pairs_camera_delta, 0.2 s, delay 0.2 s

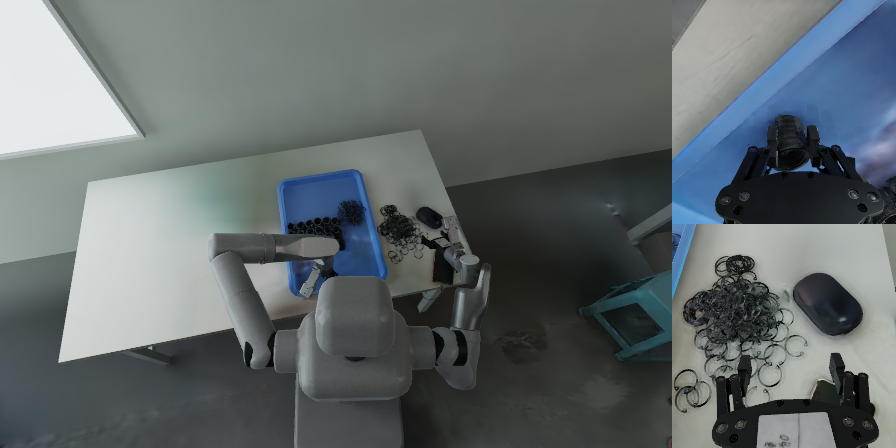R 375 47 1364, -21 -40 89, 97 -23 12, 70. L -34 203 1373, 2 48 88, -84 -47 27, 26. Camera 1336, -1 -48 -88

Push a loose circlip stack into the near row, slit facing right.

L: position x=+11 y=-11 z=+6 rotation rx=+0.1 ry=-9.1 rz=-15.7 grip=-1
